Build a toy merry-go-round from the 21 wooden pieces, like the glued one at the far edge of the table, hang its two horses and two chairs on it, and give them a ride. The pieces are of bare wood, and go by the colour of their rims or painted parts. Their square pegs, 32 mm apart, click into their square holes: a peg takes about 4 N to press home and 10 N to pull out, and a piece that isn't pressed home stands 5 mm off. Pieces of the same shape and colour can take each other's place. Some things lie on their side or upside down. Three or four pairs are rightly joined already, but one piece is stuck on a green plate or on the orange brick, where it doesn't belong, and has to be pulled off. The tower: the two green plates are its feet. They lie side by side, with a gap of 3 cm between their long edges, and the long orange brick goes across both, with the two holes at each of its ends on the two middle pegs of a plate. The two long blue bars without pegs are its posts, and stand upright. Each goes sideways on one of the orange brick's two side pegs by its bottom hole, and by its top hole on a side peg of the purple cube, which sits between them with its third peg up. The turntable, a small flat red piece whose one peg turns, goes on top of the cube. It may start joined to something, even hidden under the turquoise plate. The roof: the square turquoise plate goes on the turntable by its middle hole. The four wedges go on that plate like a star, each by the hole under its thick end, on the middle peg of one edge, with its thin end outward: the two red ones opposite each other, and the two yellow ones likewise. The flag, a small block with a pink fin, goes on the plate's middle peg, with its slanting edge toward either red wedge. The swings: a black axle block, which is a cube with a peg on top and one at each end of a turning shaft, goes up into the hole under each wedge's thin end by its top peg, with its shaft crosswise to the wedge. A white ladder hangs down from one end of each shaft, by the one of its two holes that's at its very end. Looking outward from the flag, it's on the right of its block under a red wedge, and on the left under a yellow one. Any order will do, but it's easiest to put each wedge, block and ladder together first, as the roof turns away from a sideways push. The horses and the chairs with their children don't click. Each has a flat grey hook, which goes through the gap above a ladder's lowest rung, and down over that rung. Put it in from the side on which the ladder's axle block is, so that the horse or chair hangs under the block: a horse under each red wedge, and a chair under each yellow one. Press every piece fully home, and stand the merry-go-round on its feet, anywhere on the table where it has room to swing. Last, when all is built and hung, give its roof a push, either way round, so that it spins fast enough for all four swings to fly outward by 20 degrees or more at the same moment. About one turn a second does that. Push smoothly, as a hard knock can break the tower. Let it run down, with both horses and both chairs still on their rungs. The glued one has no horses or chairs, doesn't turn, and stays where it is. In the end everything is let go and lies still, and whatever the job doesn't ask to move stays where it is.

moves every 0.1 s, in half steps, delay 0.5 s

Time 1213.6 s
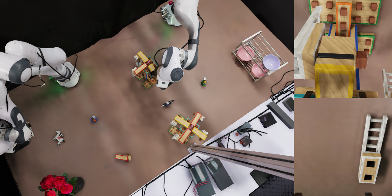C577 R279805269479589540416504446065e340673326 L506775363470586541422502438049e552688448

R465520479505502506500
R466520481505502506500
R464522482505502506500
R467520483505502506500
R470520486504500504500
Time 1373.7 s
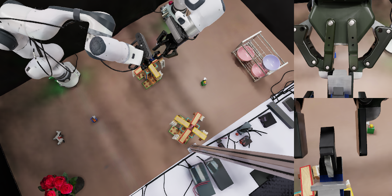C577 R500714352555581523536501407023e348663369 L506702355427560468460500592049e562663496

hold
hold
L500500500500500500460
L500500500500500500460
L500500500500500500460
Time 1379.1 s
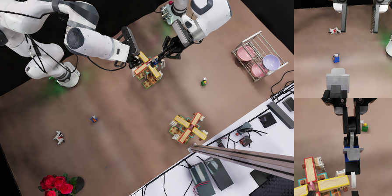C577 R487697346555581520536499407039e339663374 L512702349424557468461498592012e562664491

R534594532485490528500 L500596482494512510490
R534594532485492528500 L500598487494512510490
R535590534485492528500 L501600488494512510490
R536586536485492528500 L499602489494512510490
R536584540485490528500 L497602490494512510490
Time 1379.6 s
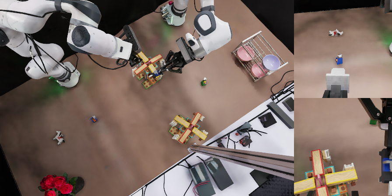C577 R486702351548585521541500409039e341663373 L515716338419552471466499594012e561668477

R537584542487490527500 L497604490494512510490
R539586543487490527500 L495604489494512510490
R539586543487490527500 L495604489494512510490
R540586545487490527500 L495604489494510510490
R540584545486492525500 L495602489494510510490
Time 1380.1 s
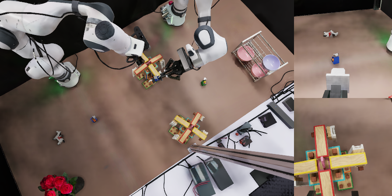C577 R488719357532594515547498412039e349664369 L516733337415546474471500596012e561671469

R540584545486492525500 L494602487494510510490
R540572540487492520500 L492600488492512511490
R538562535490494516500 L493600486493512513490
R534546528492496511500 L494598483493512513490
R529534521493498508500 L493598481493510513490
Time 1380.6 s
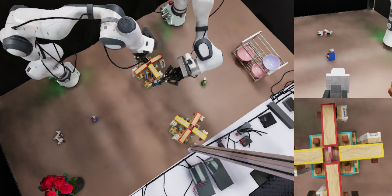C577 R490735364514599508554499416039e361666363 L517751336411541478476500597012e562677461

R524520517494500505500 L493596481492510511490
R523512515 L493592481492510511490
R521508514 L491568482493508508490e521558452
R520506513 L492560484496508509490e522556455
R519508511 L492552484496508509490
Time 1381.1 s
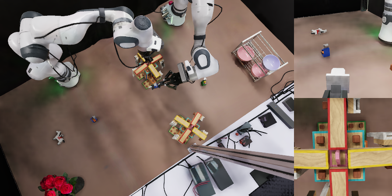C577 R493746369501600503559501419039e372670358 L517769336408535481481502598012e563684451

R519510511 L494550487495508507490
R517510512 L494544492494508505490
R512508510 L492542493496508504490
R507504505 L490538494496506504490
L491534496496506504490
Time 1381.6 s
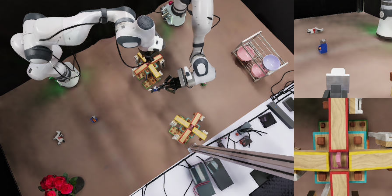C577 R494747370500600502559502419039e375672358 L517782334406530484484503599012e566693443

R499496498 L491534496496506504490
R496496497 L491528496496506504490
R496496497 L491528496496506504490
R496498497 L491530496496506504490
R495500498 L492528497496506504490
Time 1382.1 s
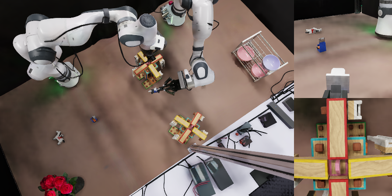C577 R496749372499600500558500419039e377673357 L518788333405528485486503599012e567698440

R495500498 L492524497497504504490
R495500498 L492518497497504504490
R495500498 L492514497
R495500498 L490512498
R495500498 L490512498
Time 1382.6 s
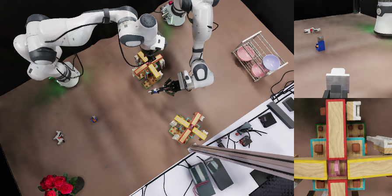C577 R496748371500600500558501419039e378673357 L518791333405527486487504599012e568700438

R495500498 L493514499
R495500498 L496512500
R495500498 L499508498
R496500497
R496498497
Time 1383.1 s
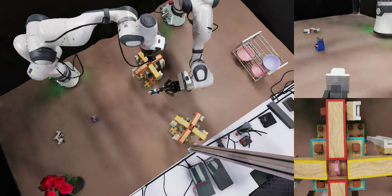C577 R496748371500600500558501419039e378673357 L517792333405527487487505599012e568702437

R497498499 L501496502
L499496503
L500498504
L500498504
L500498504
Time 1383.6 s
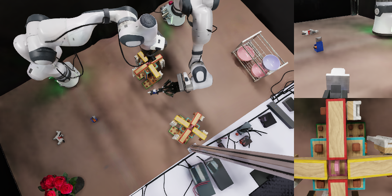C577 R496749371499600500558501419039e378673357 L517795332404525487488505599012e569704436

L500498504
L500498504
L500498504
L500498504
L500498504
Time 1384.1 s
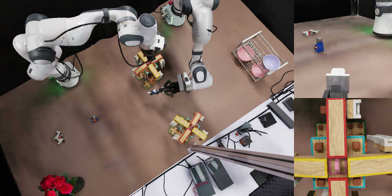C577 R496748371499600500558500419039e377673357 L517794332404525487488506599012e569704436

L500498504
L500500504
L500500504
L500502504
L500502504
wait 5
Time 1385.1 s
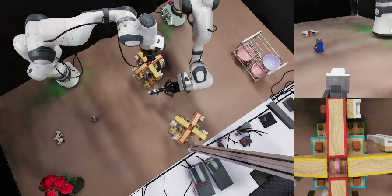C577 R495748371499600500558500419039e377673358 L517794332404525488489506599012e569704436

R507512505
R514524511
R518542513
R521558516
R521568514
R519570511
R515556508
R513546504
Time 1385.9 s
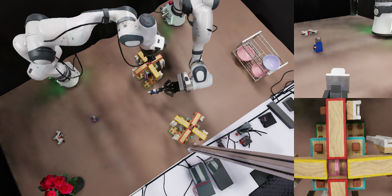C577 R496749372500600500558500419039e377673357 L517794333404525488489505599012e569703436

R511536504
R510532502
R510526502
R511526499
R511526499
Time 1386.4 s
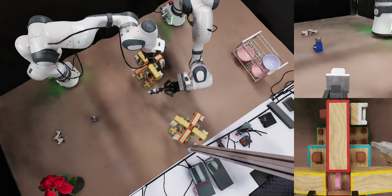C577 R497759373500600501560501420039e379675356 L517794333404525488489505599012e569703436

R511526499
R511526499
R513526498
R513522498
R512520496
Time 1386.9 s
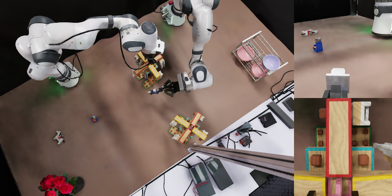C577 R497763374500600501560501420039e380675356 L517794333404525488489505599012e569703436

R512518496
R510514497
R511514499
R511512499
R511512499
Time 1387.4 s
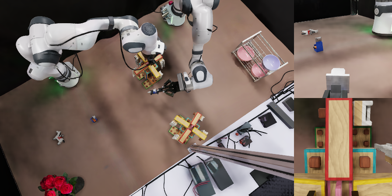C577 R497765374500600501560501420039e380675356 L517794333404526488488505599012e569703436

R511510499
R510508502
R508502503
R507498501
R505496502
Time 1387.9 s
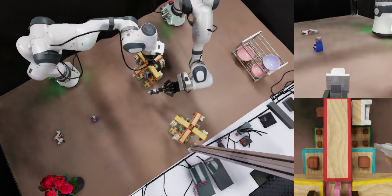C577 R497766373500600501559501420039e381676356 L517794333404526488489505599012e569703436

R502496499
hold
hold
R497498499
R496498500
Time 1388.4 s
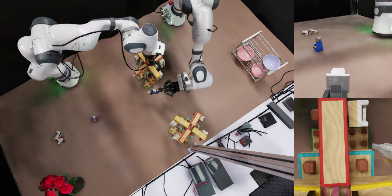C577 R498767374500600500558500419039e382676356 L517794333404526488489505599012e569703436

R496500500
hold
hold
hold
hold
hold
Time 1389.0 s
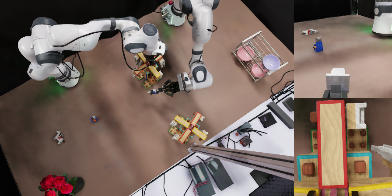C577 R499767374500600500558500419039e382677356 L517794333404526488489505599012e569703436

R500498500502498499461
R500498500502498499461
R500498500502498499461
R500498500502498499477
R500498500502498499494
R500498500502498499494
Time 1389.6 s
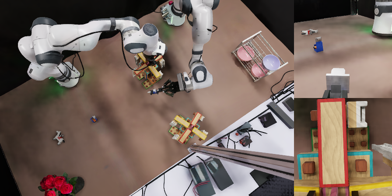C577 R499767374500600500558500419039e382677356 L517794333404526488489505599012e569703436

R500498500502498499494
hold
hold
hold
hold
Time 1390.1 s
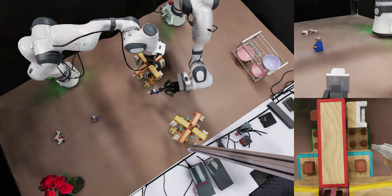C577 R499767374500600500558500419006e382677356 L517794333404526488489505599012e569703436

hold
hold
hold
hold
hold
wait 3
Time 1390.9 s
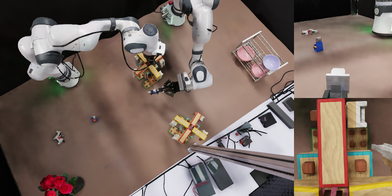C577 R499767373500600500559500419006e382677356 L517794333404526488489505599012e569703436

R497500504500496500494
R497500504500492500494
R497500504500482500494
R497500504500476500494
R497500504500466500494
R497500504500460500494
R498500501499456498494
R498500501497454499494
